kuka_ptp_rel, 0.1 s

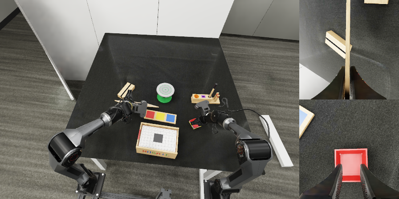R joints 10 94 -53 15 27 -30, 369 -252 81, 39 19 -90, 42 -91 -2, 24. L joints -35 89 -67 37 47 36, 363 157 218, 63 4 -78, -78 10 -62, 4. Camera -137 33 999, 57 2 -82, 6 -100 2

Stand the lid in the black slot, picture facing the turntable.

R: GRIP(23.4)
L: PTP_REL {A1 3.40, A2 1.42, A3 -2.62, A4 -4.88, A5 1.94, A6 0.33}
L: GRIP(0.0)
